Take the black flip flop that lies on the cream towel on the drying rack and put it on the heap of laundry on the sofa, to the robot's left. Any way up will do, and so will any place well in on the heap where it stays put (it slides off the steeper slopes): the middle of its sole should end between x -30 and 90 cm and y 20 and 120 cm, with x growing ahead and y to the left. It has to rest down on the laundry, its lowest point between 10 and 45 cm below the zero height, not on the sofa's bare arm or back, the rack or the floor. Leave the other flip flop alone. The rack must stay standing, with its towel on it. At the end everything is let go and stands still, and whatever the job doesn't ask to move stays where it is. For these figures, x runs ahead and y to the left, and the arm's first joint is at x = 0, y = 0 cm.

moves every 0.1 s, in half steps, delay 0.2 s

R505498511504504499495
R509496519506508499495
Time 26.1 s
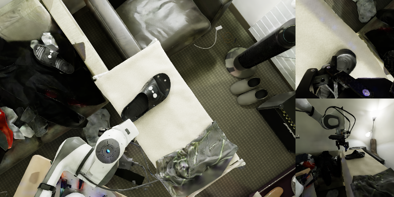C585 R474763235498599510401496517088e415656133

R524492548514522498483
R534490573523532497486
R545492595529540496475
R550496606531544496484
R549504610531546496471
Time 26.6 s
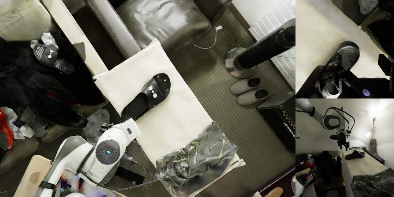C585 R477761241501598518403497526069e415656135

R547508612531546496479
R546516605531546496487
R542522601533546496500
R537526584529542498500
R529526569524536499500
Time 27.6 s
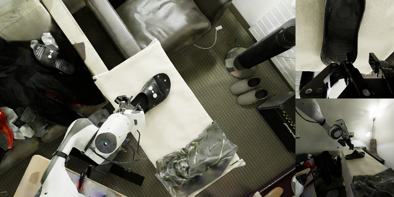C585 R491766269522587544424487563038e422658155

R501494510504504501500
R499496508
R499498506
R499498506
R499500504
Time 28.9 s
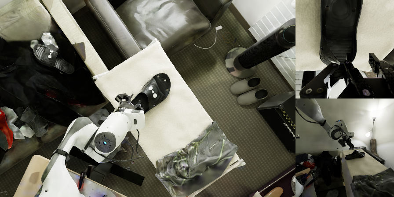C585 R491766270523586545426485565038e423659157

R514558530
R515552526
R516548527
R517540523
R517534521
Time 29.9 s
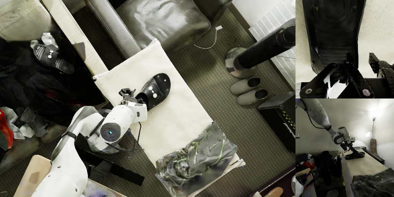C585 R493780278522586545427484567038e427664170

R511512506
R512510504
R512510504
R510506501500496498462
R508504499500496498462
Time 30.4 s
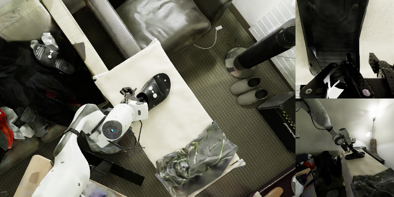C585 R494783279522586545427484567038e428665173

R508500497498496498465
R506498497499494496475
R506498497499494496484
R506498497499494496494
R506498497498496498495
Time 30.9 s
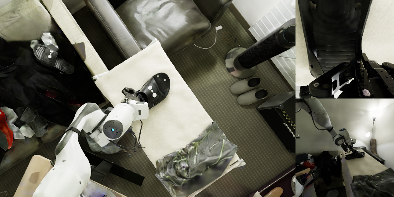C585 R494784280522586545427484567006e429666174

R506498497
R505498497
R502498498
hold
hold
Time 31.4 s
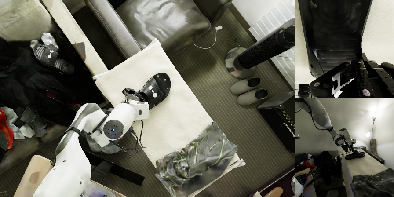C585 R495784279523586545426485565004e429666173

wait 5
R498486500
R498476500
R492448499
R482424496
R465410493
R449404491
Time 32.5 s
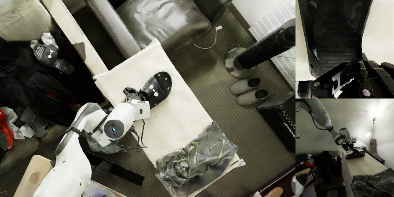C585 R496781280523586545425487565004e428665172

R445424486
R446446482
R459472478
R471490476
R481500477
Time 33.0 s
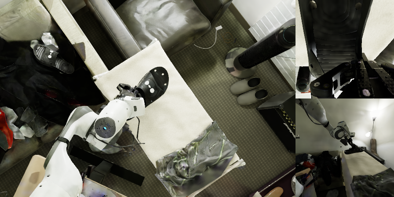C585 R491766282523586546424486564004e424661165

R485502480
R484500482
R484500484
R486498486
R489496488
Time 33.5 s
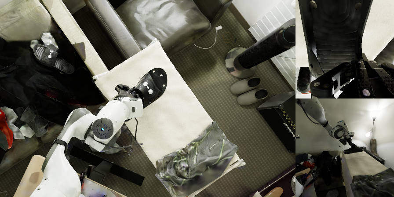C585 R489766281523586545425486565004e423661163

R493496493
R498498498
hold
hold
R502502502
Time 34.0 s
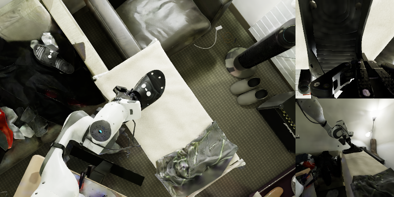C585 R488765279522586545426485565004e423660161

R502502502
R502502502
R502502502
R502502502
R502502502
R502502502
R502502502
R502502502
R502502502
R502502502
R502502502
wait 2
R501498504
R501498504
R501498504
R483496504502490500497
R465494505502482500497
R418490507502476500497
R376486505502474502497
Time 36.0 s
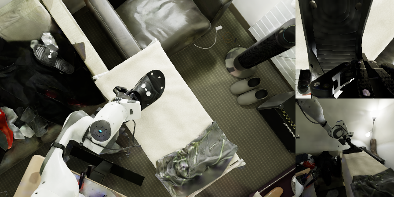C585 R487766279522587545425486564004e422660160

R339484498502472502497
R320482489501470504497
R315482482502470502497
R317484479502470502497
R321490479502470502497
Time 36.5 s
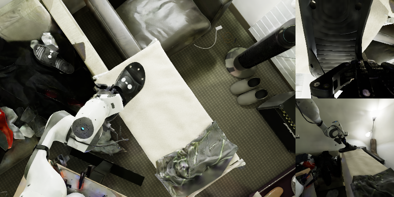C585 R464765284513587548415485550004e419659157

R323494479502468502497
R327502482504468503497
R329508484503468505497
R330514488503468505497
R334520491506466503497
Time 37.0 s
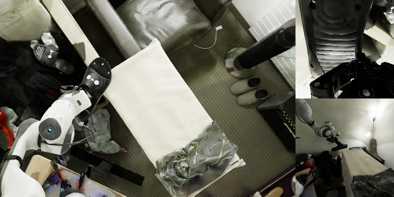C585 R429765284502587549406485531004e414657152

R337528495506464503497
R340540500506464503497
R346554505504466501497
R349564511504466501497
R352574518504468501497
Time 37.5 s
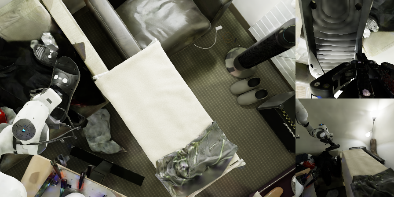C585 R395769283488587548402482508004e410658154

R353580526506470503497
R359592529506472501497
R362602531504472501497
R372616533504476501497
R378624533504478503497
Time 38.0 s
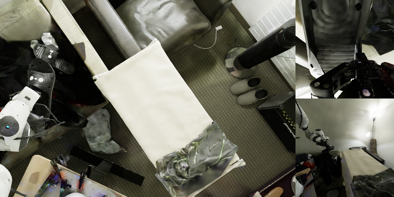C585 R365783283477587545403481487004e403662168

R388634533504482503497
R396642534504486503497
R406648535504488503497
R410654536506490503497
R416660535506492503497
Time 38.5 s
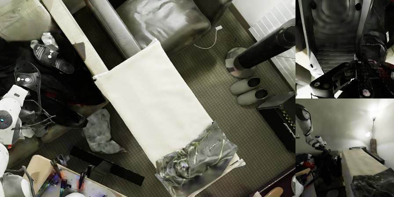C585 R342806284471587540406480473004e396676189

R423664534506494501497
R431670533506498501497
R437672534506500501497
R449668535508500499497
R459664535508502499497
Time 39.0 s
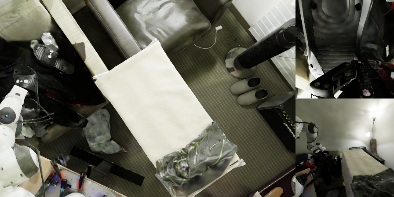C585 R327835286467587538407479468004e388700206

R469646534508502499497
R475632533508502499497
R481606532508502499497
R486586528508504499497
R492560525508504501497
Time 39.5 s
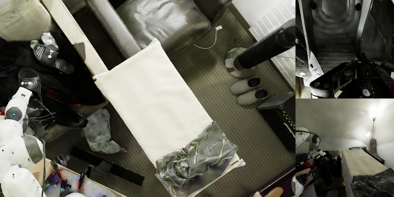C585 R319863288467587538408479467004e381726213

R495540522506502501497
R499522518506502501497
R502510514
R503504508
R503502505
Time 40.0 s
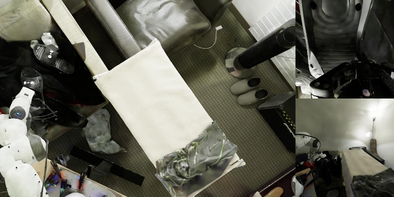C585 R317873290467586539408479467004e379738213

R504502503
R504502501
hold
hold
hold
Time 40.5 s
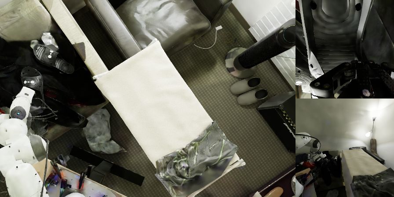C585 R318874291467585540408480468004e379739213

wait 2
R500504500
R500510500
R502516500
R500520500
R500522500
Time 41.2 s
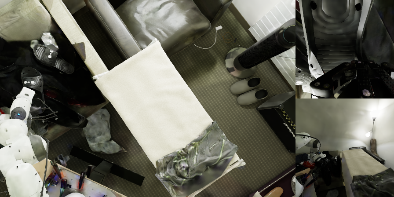C585 R318874291467585541407480468004e379740213

R500522502
R498522502
R498522502
R498522502
R498522502
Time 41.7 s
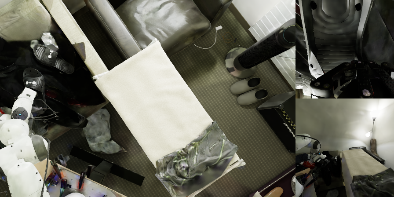C585 R318878291468585541407480468004e379743213

R497522504
R495522503
R497522504
R500500500
R500500500500500500497
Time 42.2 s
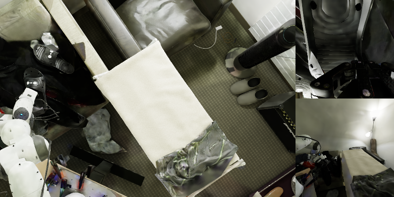C585 R318881291468585541407480469004e378746212

hold
hold
R500500498500500500535
R500500498500500500535
R500500498498500500532
R501502496498500500523
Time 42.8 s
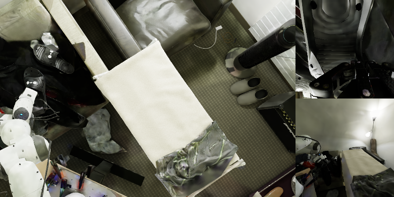C585 R318881292468585542407480469010e378746212

R501500496498500500514
R501500496498500500505
R505490493
R510480487
R520452474
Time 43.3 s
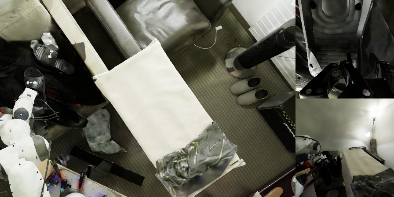C585 R318880292468585542407480468038e379745212

R527424463
R535400454
R537384451
R537386451494498499500
R533396452494498499500
R530420458494498499500
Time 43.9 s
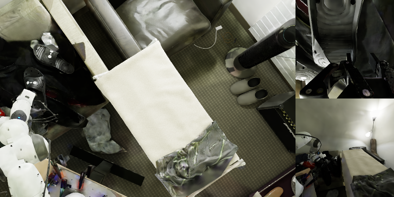C585 R320869289467584544407480469038e382735214

R525442463
R521464469
R518478474
R513486480
R512488484
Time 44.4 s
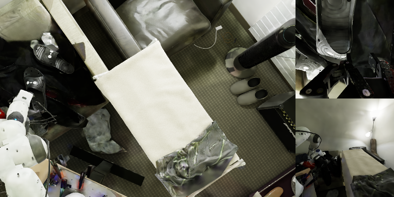C585 R322858286467584542408480467038e385723214

R510488487
R510486487
R509486491
R507488493
R505494497
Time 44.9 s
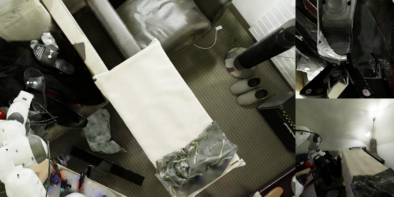C585 R323857284467585542408480468038e386721214

hold
hold
R498504500
R498504502
R498502502
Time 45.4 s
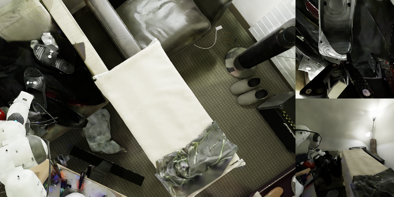C585 R324856283467585541407479469038e387719214

R498502502
R498502502
R498502502
R498502502
R498502502
R497502504
R497502504
R497502504
R497502504
R497502504
R497502504
R499502504
R499504504
R502504502
R502504502
R502504500
R502504500
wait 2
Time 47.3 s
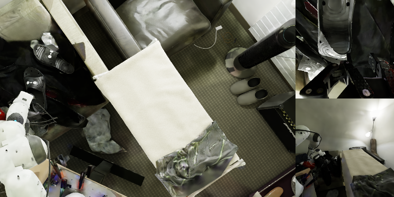C585 R324856284467585541407479469038e386719214

hold
hold
hold
hold
hold
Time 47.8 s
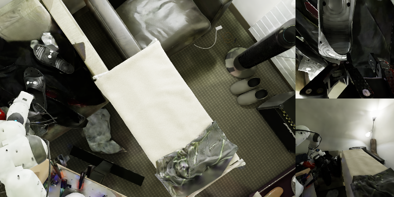C585 R324856284467585541407479469038e386720214

hold
hold
hold
hold
hold
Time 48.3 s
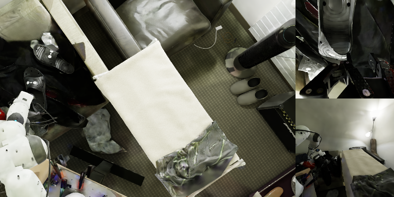C585 R324856284467585541407479469038e386720214

hold
hold
hold
hold
hold
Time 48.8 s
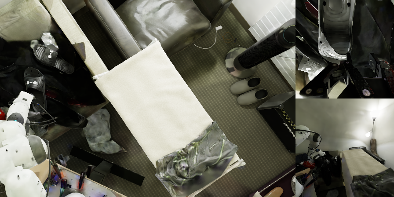C585 R324856284467585541407480469038e386720214

done
